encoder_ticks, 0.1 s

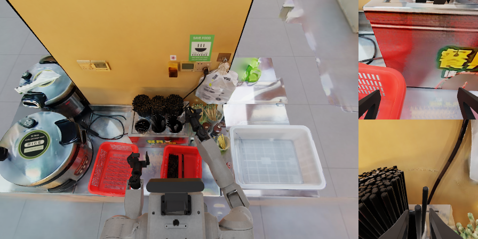R joints -13 -19 25 99 -43 -12 -12, 701 -66 292, 94 35 -4, 32 -89 -33, 24. L joints -32 3 3 -126 4 27 0, 438 251 164, 92 2 -38, 2 -100 1, 89. Camera 62 -15 1444, 44 0 -90, -1 -100 -1
1899,1830,2335,3178,1559,1915,1914,24,1689,2082,2083,618,2096,2351,2046,89

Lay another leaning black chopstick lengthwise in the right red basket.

1892,1834,2336,3169,1561,1918,1915,0,1690,2081,2080,618,2094,2353,2044,89
